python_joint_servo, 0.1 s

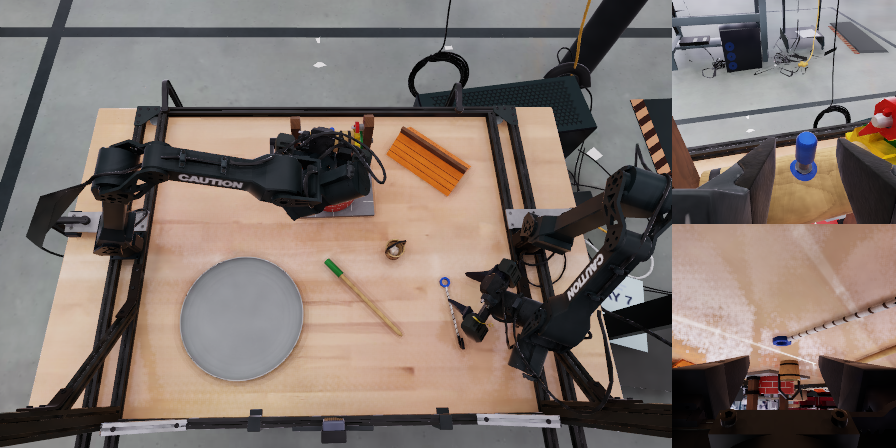R joints 70 95 38 -51 45 115, -112 -287 37, 47 60 -64, -79 62 0, 69. L joints 1 116 96 -34 -67 -51, 158 -3 227, 92 -22 -32, -23 -97 -1, 33. Camera -304 6 933, 36 -2 -93, -2 -100 2
right.servo_j([1.214, 1.658, 0.657, -0.897, 0.777, 2.010])
right.gripper.move(0.069)
left.servo_j([0.012, 2.023, 1.679, -0.597, -1.176, -0.893])
left.gripper.move(0.033)

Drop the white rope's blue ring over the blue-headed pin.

right.gripper.move(0.070)
left.servo_j([-0.004, 2.015, 1.671, -0.604, -1.175, -0.884])
left.gripper.move(0.034)
